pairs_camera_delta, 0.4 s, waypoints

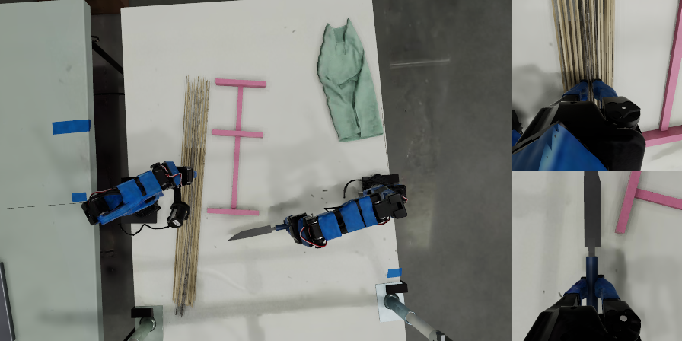R 88 140 732, -23 12 96, -20 -98 8, 15. L -179 9 784, 19 -5 98, 98 7 -18, 12. Camera 809, 1 -6 -100

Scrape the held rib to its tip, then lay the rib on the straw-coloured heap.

R: position x=+9 y=+49 z=+13 rotation rx=+0.9 ry=-0.9 rz=-12.0 grip=-15 | L: position x=-6 y=-1 z=-31 rotation rx=+0.1 ry=+0.7 rz=+0.6 grip=+12
